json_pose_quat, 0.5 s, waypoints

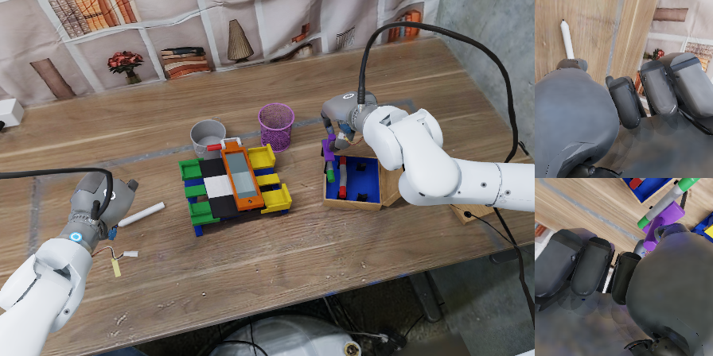R 548 -194 184, 8 -3 -100, -97 24 -8, 13, tips -31 -158 224, -28 -178 225, -10 -145 131, 11 -149 125, 27 -153 115. L 510 259 182, 48 25 -84, 83 -45 34, 34, tips -29 144 235, -29 185 235, -4 146 139, 19 148 135, 33 153 123. Camera 48 86 875, 53 -15 -83, -27 -96 0
{"right": {"position": [0.548, -0.194, 0.184], "rotation": [0.023, -0.615, 0.787, -0.036], "gripper": 0.013, "thumb": [-0.031, -0.158, 0.224], "index": [-0.028, -0.178, 0.225], "middle": [-0.010, -0.145, 0.131], "ring": [0.011, -0.149, 0.125], "little": [0.027, -0.153, 0.115]}, "left": {"position": [0.510, 0.259, 0.182], "rotation": [0.027, 0.803, 0.525, 0.281], "gripper": 0.034, "thumb": [-0.029, 0.144, 0.235], "index": [-0.029, 0.185, 0.235], "middle": [-0.004, 0.146, 0.139], "ring": [0.019, 0.148, 0.135], "little": [0.033, 0.153, 0.123]}}

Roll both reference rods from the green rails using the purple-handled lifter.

{"right": {"position": [0.530, -0.262, 0.171], "rotation": [0.018, -0.564, 0.825, -0.035], "gripper": 0.000}, "left": {"rotation": [0.027, 0.803, 0.525, 0.280], "gripper": 0.035}}
